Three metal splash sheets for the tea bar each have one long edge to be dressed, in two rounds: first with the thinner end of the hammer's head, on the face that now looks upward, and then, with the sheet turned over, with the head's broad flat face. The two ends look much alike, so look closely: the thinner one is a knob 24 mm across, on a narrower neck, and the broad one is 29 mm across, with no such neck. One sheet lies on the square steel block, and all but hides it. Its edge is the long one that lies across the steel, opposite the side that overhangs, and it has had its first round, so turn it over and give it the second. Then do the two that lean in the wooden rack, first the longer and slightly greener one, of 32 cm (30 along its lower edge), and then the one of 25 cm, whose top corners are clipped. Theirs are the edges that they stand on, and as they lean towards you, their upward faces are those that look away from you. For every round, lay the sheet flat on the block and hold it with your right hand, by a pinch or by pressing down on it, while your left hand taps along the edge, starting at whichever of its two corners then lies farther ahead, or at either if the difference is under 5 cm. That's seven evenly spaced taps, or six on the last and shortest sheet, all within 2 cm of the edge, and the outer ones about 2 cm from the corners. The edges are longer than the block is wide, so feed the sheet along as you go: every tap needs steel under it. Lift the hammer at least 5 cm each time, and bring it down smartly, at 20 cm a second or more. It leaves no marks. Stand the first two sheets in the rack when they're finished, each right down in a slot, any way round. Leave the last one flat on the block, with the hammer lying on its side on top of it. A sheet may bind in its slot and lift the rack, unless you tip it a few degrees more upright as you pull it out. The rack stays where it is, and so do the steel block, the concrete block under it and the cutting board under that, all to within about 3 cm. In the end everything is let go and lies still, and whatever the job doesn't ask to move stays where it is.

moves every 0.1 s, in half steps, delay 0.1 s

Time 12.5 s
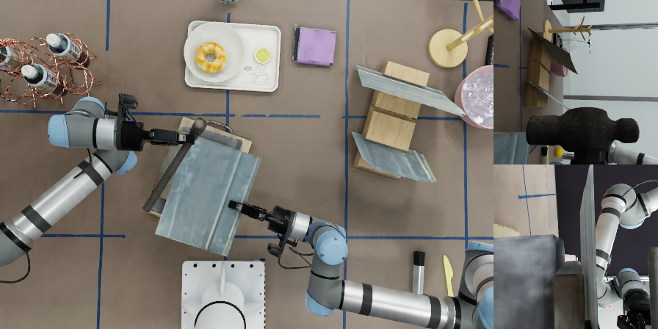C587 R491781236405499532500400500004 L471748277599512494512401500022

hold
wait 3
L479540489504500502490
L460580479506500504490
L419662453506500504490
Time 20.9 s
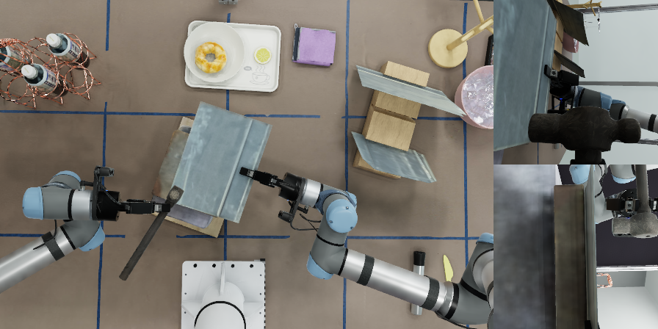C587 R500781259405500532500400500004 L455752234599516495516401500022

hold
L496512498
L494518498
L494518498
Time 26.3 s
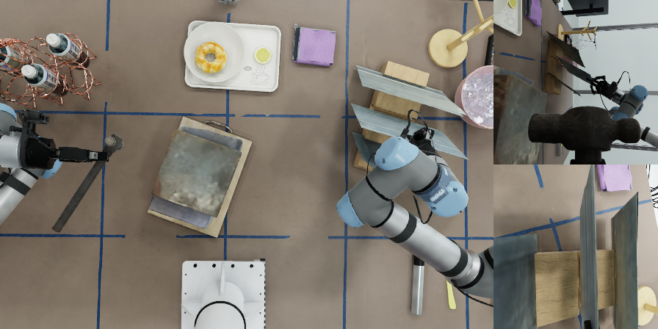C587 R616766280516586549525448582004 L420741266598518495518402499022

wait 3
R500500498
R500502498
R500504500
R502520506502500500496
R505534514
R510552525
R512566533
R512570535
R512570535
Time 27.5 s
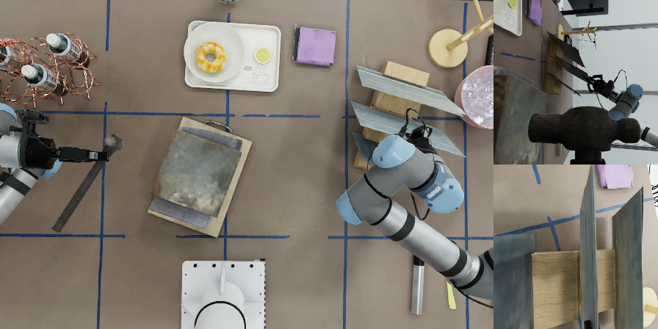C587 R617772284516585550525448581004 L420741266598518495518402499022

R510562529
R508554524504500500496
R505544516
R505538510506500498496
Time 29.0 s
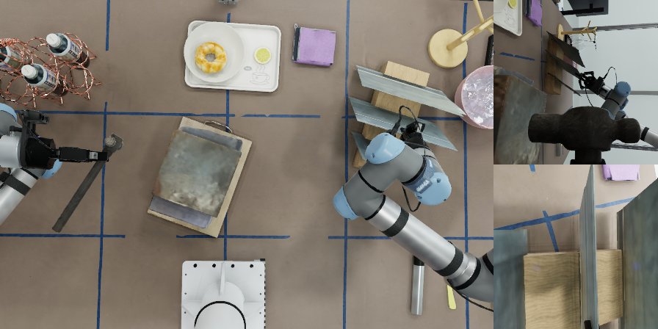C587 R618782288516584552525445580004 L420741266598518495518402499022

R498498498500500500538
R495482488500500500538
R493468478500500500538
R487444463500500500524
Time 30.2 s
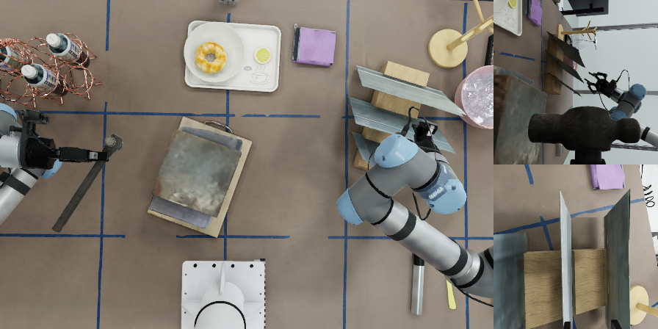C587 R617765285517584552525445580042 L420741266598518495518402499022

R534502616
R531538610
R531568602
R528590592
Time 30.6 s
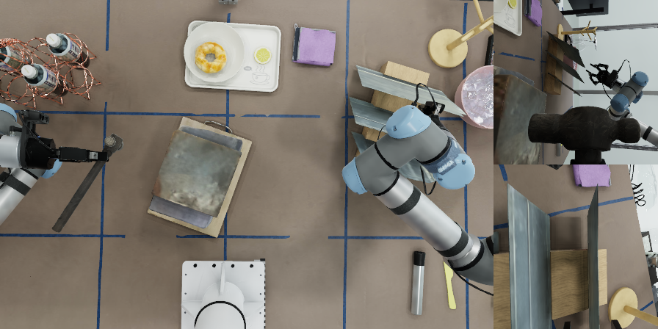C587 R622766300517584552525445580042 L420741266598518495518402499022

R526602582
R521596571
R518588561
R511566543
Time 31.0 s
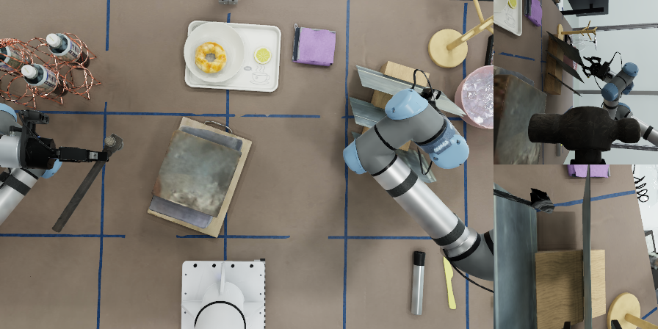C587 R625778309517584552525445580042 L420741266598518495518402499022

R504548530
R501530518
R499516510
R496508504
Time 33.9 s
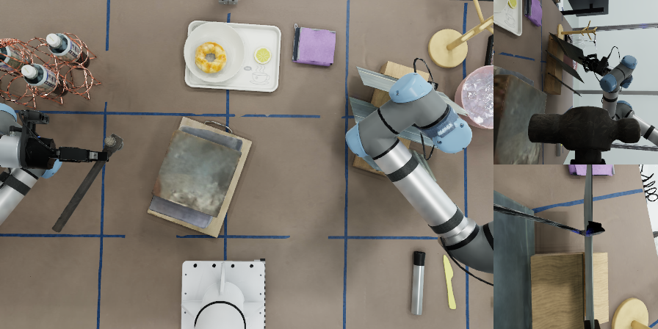C587 R624776311514587547525451583005 L420741266598518495518402499022

R496428464
R498442472
R501462482
R503476490
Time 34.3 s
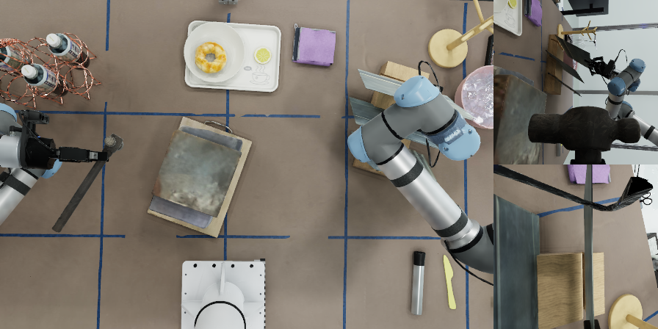C587 R623768307514587547525451583005 L420741266598518495518402499022

R504486494
R504492498
R504496500
R504500502
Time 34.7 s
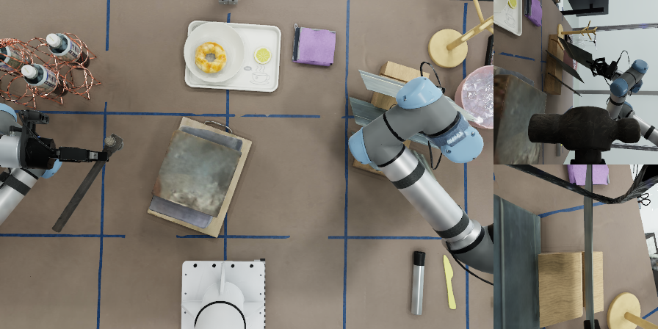C587 R623766306514587547526451583005 L420741266598518495518402499022

hold
hold
hold
hold
hold
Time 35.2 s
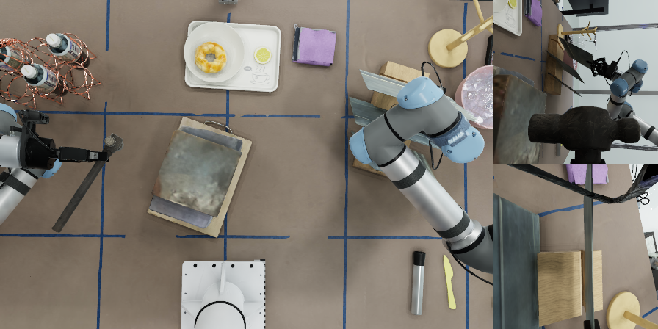C587 R624766306515587547526451583005 L420741266598518495518402499022

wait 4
R494498498
R490498499500498500495
R470496494500488500495
R447494490500480500495
R406492476506464498495 L500500500504500502490
R373488462510452497495 L500500500506500502490
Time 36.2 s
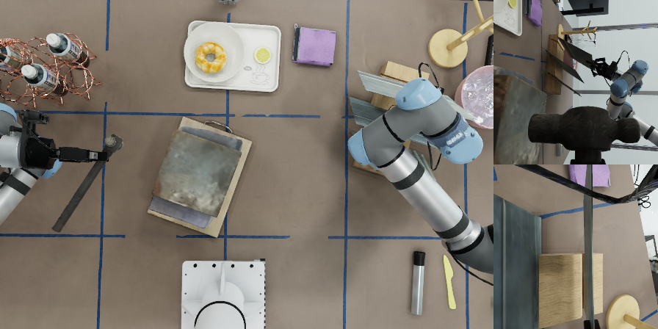C587 R620766306512587548521450584005 L420741266598518495518402499022

R340486441524440498495 L500500500526502500490
R320484424536432498495 L500500500544504499490
R305484409550426503495 L500500500580506499490
R299482399563422506495 L502500500608508499490
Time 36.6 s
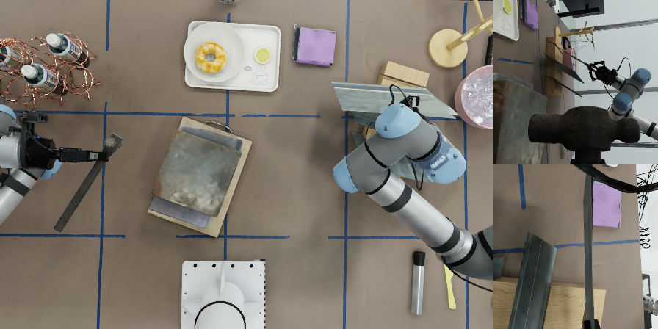C587 R604765300502582557503443582005 L420740266598518496518402490022

R294488394569422513495 L504502500640512501490
R292490388573422519495 L506502500660514501490
R290498386574422527495 L506504500677516506490
R290502382572422533495 L506504500687516509490
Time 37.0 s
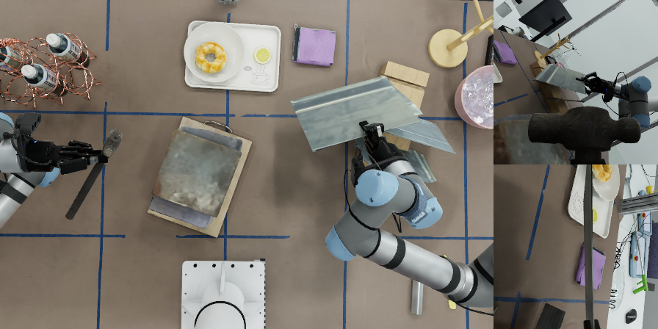C587 R580764289477564574481423561005 L420740266598519501516420442022

R289508380569424541495 L506504500695518515490
R291510378565424546495 L506504500704518518490
R293512374560424550495 L506504500712518524490
R295514370554424553495 L506504500722520527490
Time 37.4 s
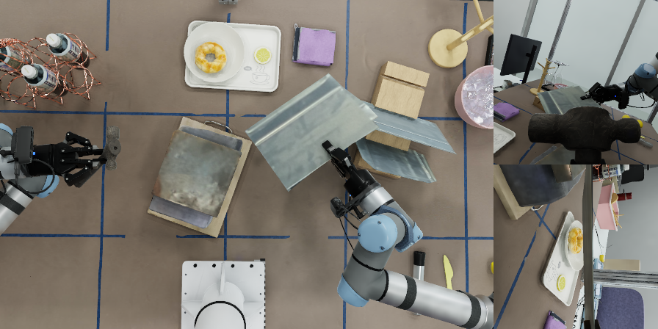C587 R554766275444535575479406528005 L421741266598519508513472405022

R297518371541424547495 L506502500729520535490
R299520371533424544495 L506502500737522540490
R299522379522430533495 L506502500742522546490
R298526385514436523495 L506502500746522550490
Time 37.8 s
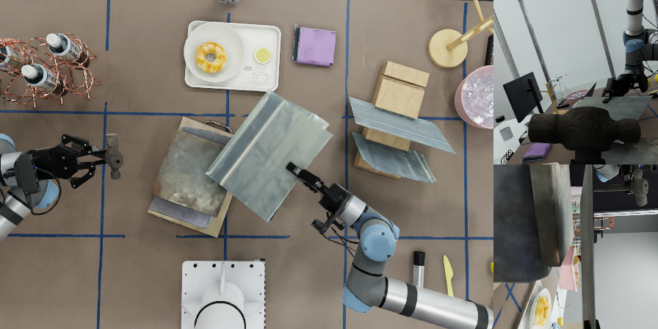C587 R526769259416507554495400504005 L421741267597519516506545411022

R306530393509450513495 L506502500734520552490
R315534398505462508495 L504502500722520553490
R343536408502474504495 L512504503692516547490
R368538415502484502495 L518504507663514541490
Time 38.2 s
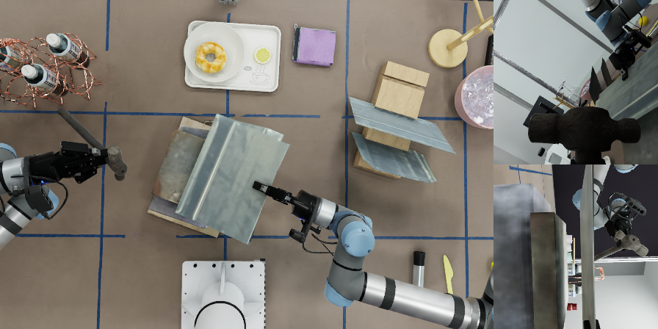C587 R503773246407500536500400500005 L422741267596518523493590457022

R407536430500492502495 L556510522627510534490
R438534444 L591514538588508524490
R463530462 L642520561553504514490
R480526475 L684526578527502508490
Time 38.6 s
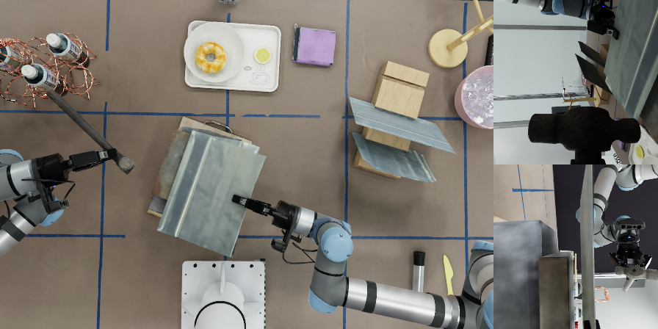C587 R494777239406500533500400500005 L427742269594518528481598501022

R489524485 L713530592512500503490
R493522490 L731532597
R496518494 L715530590
R496512496 L692526579
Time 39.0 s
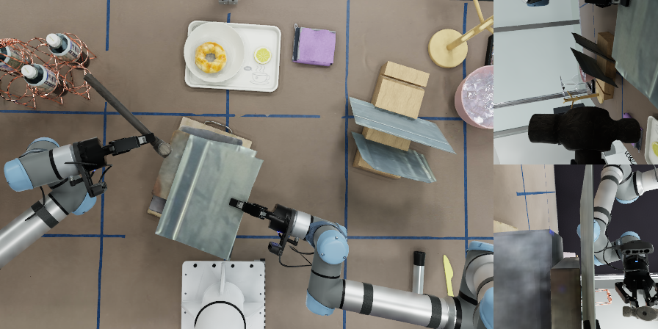C587 R492780237406500533500400500005 L450745280594518529479597510022

R496508496 L642520557
R496504496 L599514539
R498502496 L560508522
L533506510
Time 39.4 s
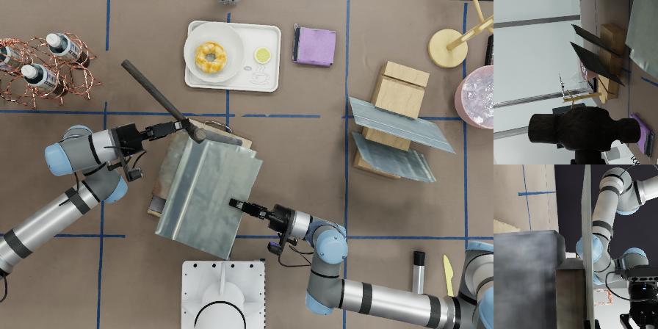C587 R492782237406499533501400500005 L470747288594517530479597510022

L518504503
L510504499
L506502500
L504502498
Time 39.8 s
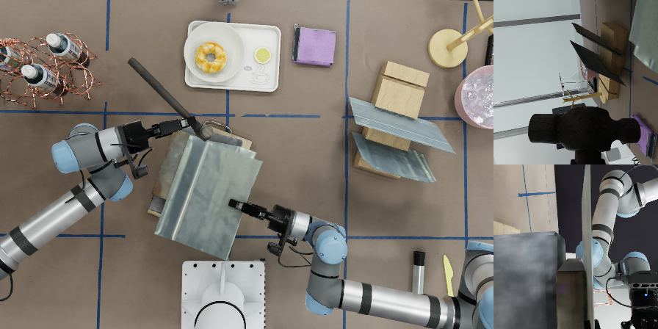C587 R492782237406499533501400500005 L472748289594517530479597510022

hold
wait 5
L477542492
L455582483502502500490
L417666465
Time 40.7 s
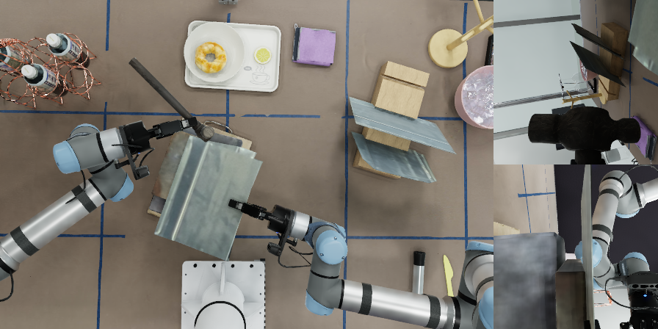C587 R492781236406499533501400500005 L471750288594517529479597510022

L386736452
L450594479
L525430510
L547350481
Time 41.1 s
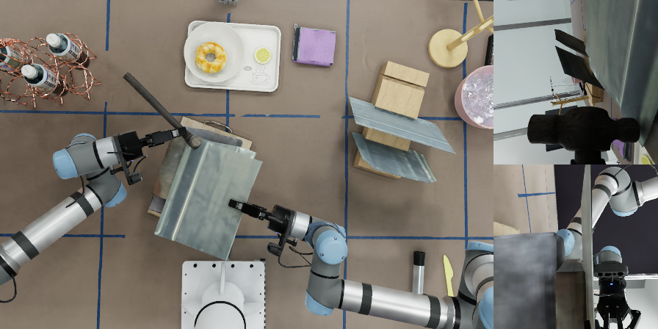C587 R492781236406499533501400500005 L463767285594517529479597511022

L544324441
L501410432
L461514428
L419636433
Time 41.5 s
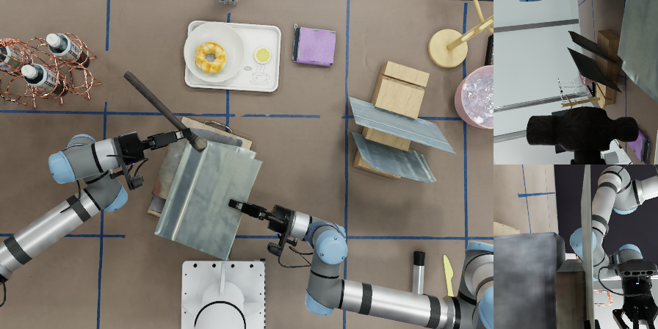C587 R492781236406499533501400500005 L468751281594517529479597511022

L388726439
L452592473
L524430504
L547348477
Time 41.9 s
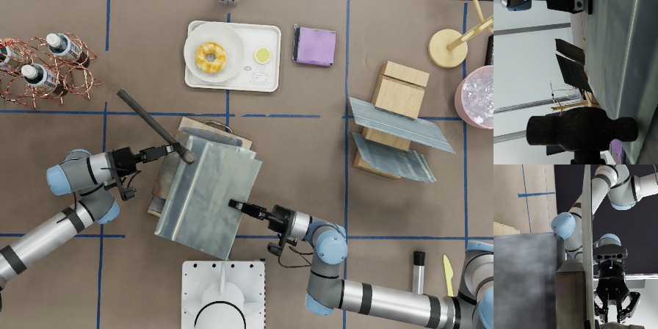C587 R492781236406499533501400500005 L459768275594517529479597511022

L544324441
L501412432
L461514432
L420636439
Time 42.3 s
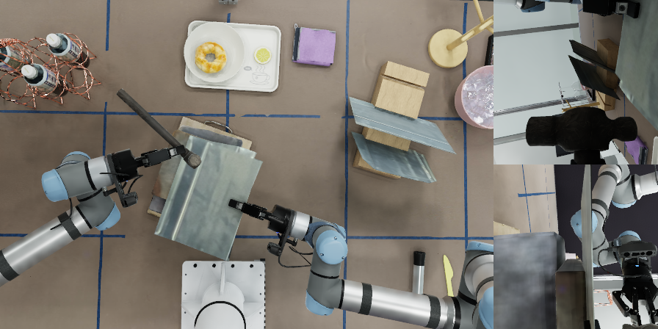C587 R492781237406499533501400500005 L463751269594517529479597511022

L388724445
L452592475
L524430502
L546348473
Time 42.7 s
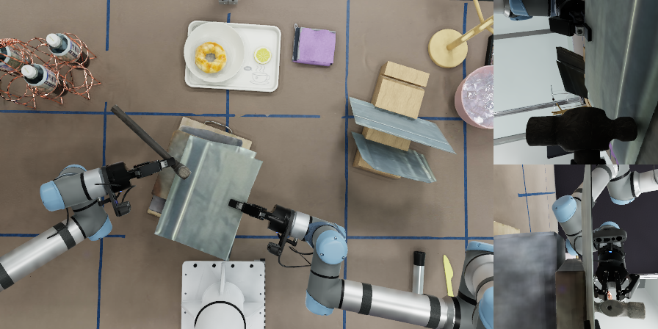C587 R492781237406499533501400500005 L455768264594517529479597511022

L544322437
L501412430
L463514432
L420636441
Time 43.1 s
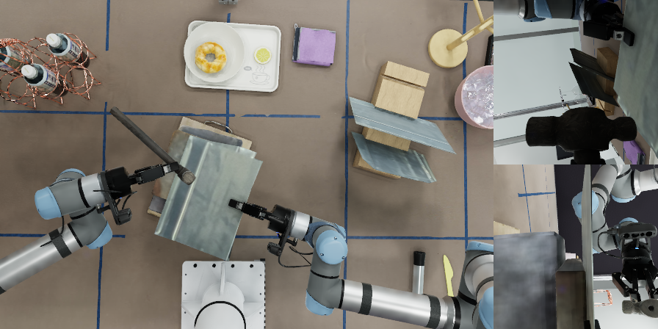C587 R492781237406499533501400500005 L460751259594517529479597511022

L388726449
L452592477
L524430502
R498496500 L551360517
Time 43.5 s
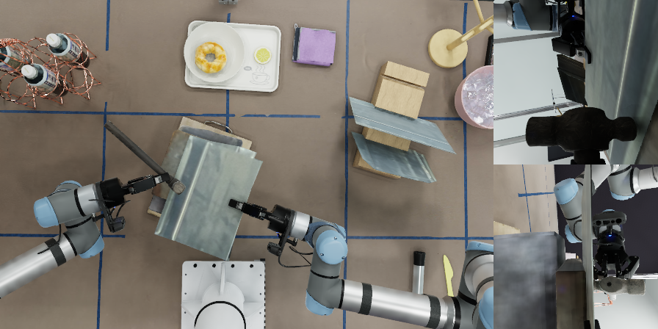C587 R492781237406499533501400500005 L452768254594517529479597511022

R498494500 L556348522
R503488512 L545384539
R507482522 L538426554
R517482551 L537458572
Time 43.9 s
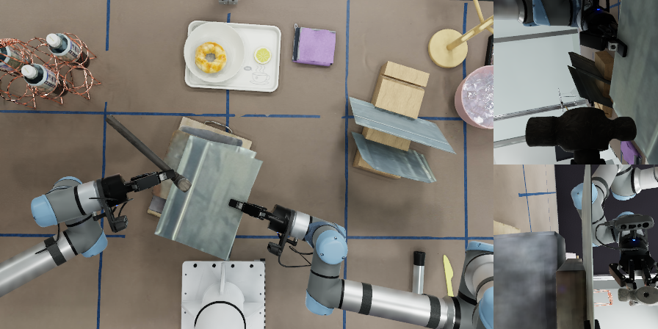C587 R492781237406500533500400500005 L459751258594517529479597511022

R525484576 L540476586
R533490600 L536490584
R538494616 L531494576
R538494616 L522496555
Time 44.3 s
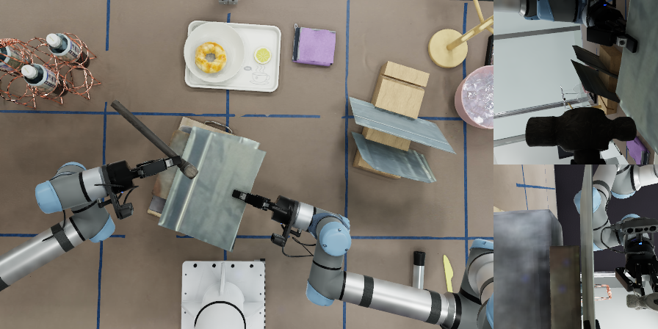C587 R495780245406500533500400500005 L463748266594517529479597511022

R537496610 L513498537
R528500582 L505498522
R520506559 L503498512
R510510533 L500498506
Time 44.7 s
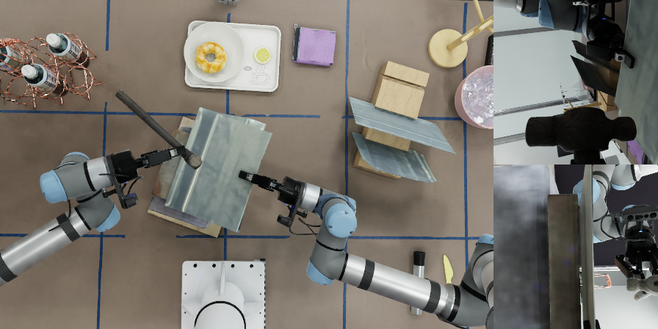C587 R499780258406500533500400500005 L465748271594517529479597510022

R505512518 L498498504
R501508510
R500506504
R498502502
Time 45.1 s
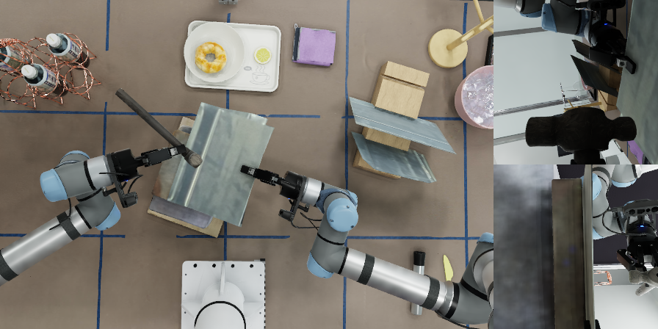C587 R500781261406500533501400500005 L465748272594517529479597511022

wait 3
L479544489496498502490
L457588481492498507490
L420672469492498507490
L389742459492498505490
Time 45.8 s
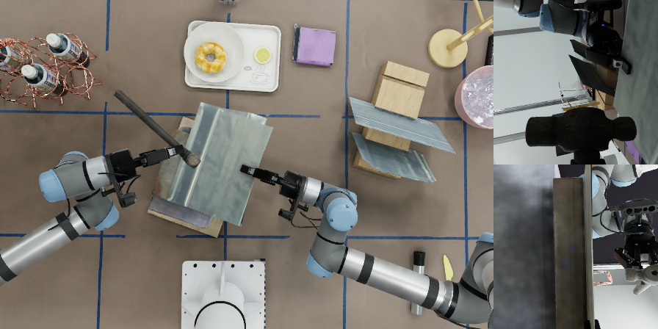C587 R500781261406499533501400500005 L462754271594519529478597509022

L455598481
L528432504
L550350471
L547326431
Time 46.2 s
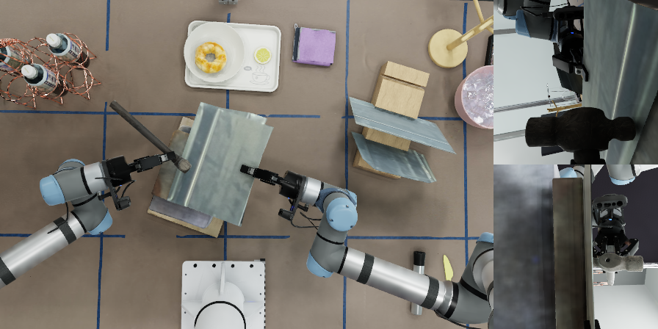C587 R500781261406499533501400500005 L457765269594520529477597507022

L505416423
L465518426
L422640437
L388728447
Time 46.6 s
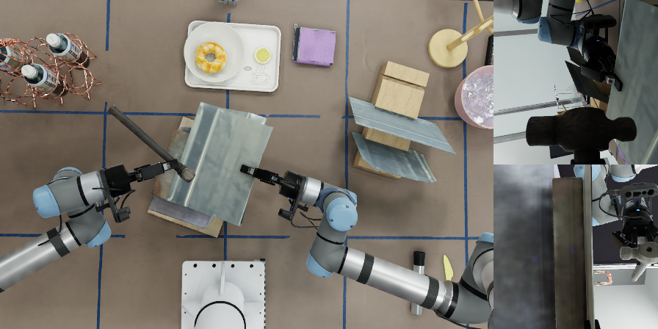C587 R500781261406499533501400500005 L458754261594520529477597507022

L454594477
L528432500
L550352471
L550326433
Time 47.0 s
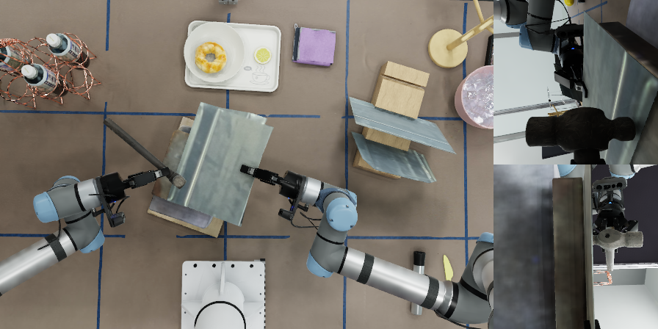C587 R500781261406499533501400500005 L453765258594520529477597507022

L507414425
L465516430
L422640441
L388728451
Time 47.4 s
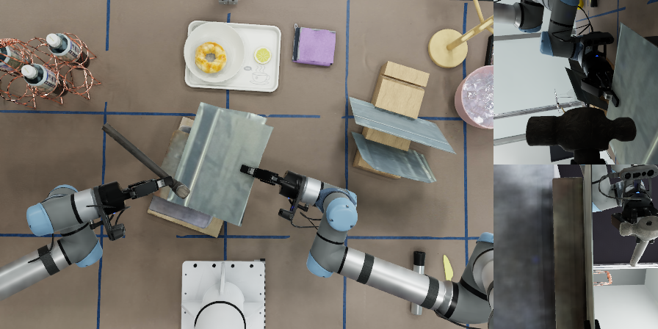C587 R500781261406499533501400500005 L456753251593520529477597507022

L452594477
L528432500
L553376506
L555376508
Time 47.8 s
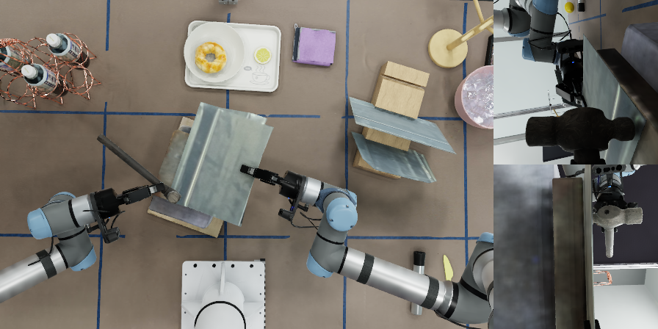C587 R500781261406499533501400500005 L450765248594520529477597507022

L534412506
L518454503
L508478501
L504492500
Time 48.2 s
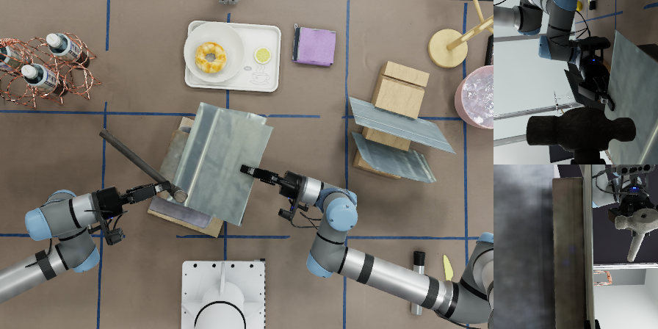C587 R500781261406499533501400500005 L455753249593520529477597507022

hold
L498506500
L498508500
L496510500
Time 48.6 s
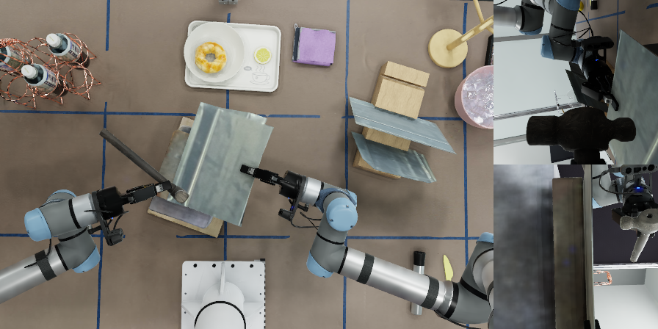C587 R500781261406499533501400500005 L456751249593521529477597507022

L496508500
L498506498
hold
hold
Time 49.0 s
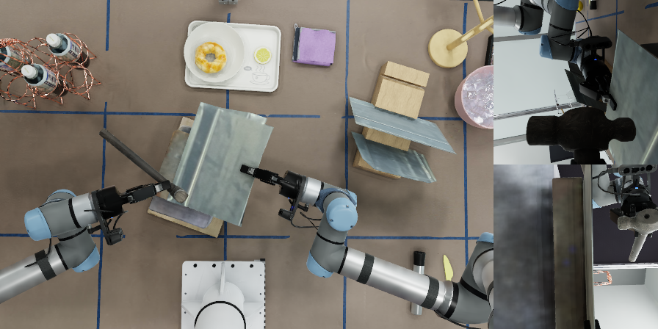C587 R500781261406499533501400500005 L455752249593520529477597507022

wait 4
L500490500
L500484502
L488462507
L477442514
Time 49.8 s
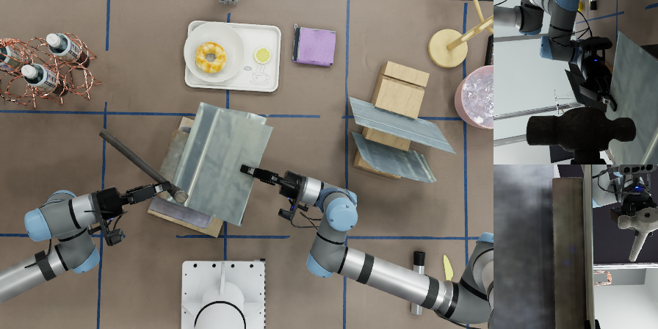C587 R500781261406499533501400500005 L455751249593521529477597507022

R500492502500498498495 L438430532
R498484502 L405426548
R491456515497500486495 L368442565
R482426525493502478495 L343456577
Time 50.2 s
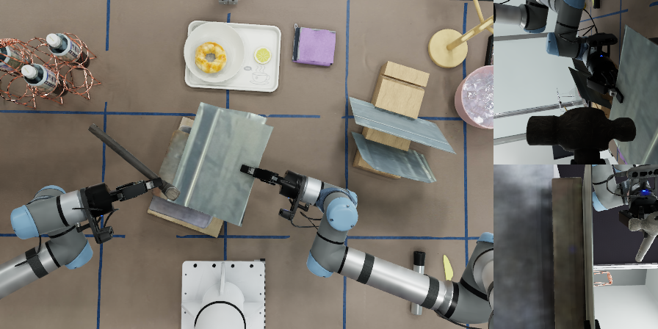C587 R500781261406501533500400501005 L447744253593521529476597507022

R465388544485508459495 L337474579
R469400540485510463495 L372488563
R461376553480516447495 L376494558500500502490
R458364559470524440495 L405498545
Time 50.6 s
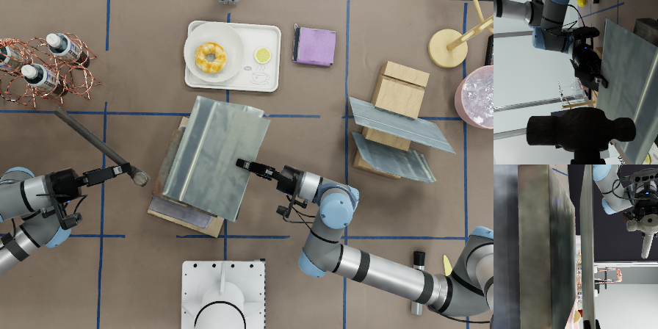C587 R497771265407514535487401505005 L432740261594520529477597507022

R463380551470524448495 L432500533
R460358557460534439495 L448500526
R462340555438550440495 L467500516494498498490
R462320557416566440495 L477500512488498497490
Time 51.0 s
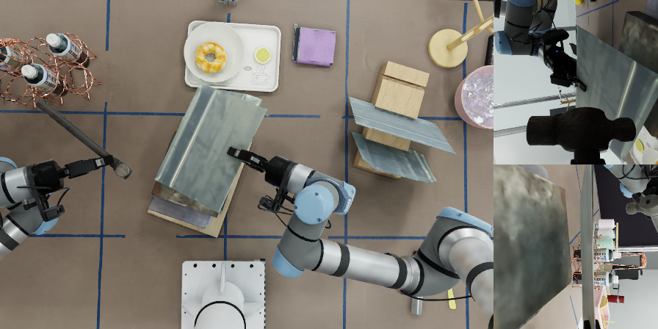C587 R491757272417539540466408520005 L423740265593521529476597507022

R473312544392588447495 L486502507467496490490
R484306527375608452495 L490502505447494484490
R495326510369628459495 L494504504414490474490
R502348498371640463495 L494504504385488466490
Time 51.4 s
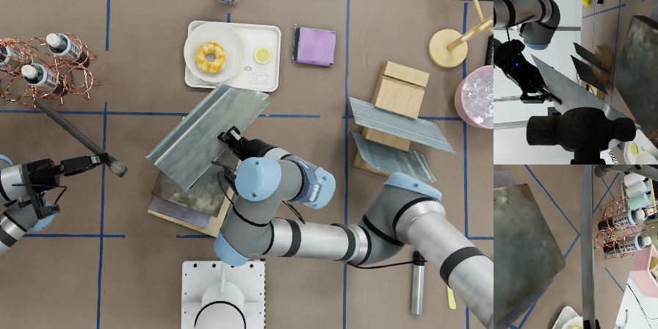C587 R487738279444573539460435564005 L420740266594521528480598495022

R503388490386648472495 L494506504359486459490
R503422488402652479495 L494508502341486457490
R501450490423654493495 L494508502327486456490
R501470492440656504495 L494508502319486458490
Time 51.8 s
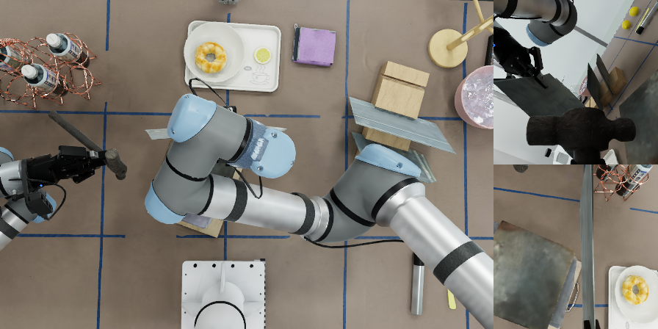C587 R488725279474594521506480598005 L420741266596519522496583445022

R500482496453656513495 L494508502309486461490
R500490498461656519495 L494508504301486461490
R498496498468654532495 L492508505291488466490
R498500500473652542495 L492510505281488469490
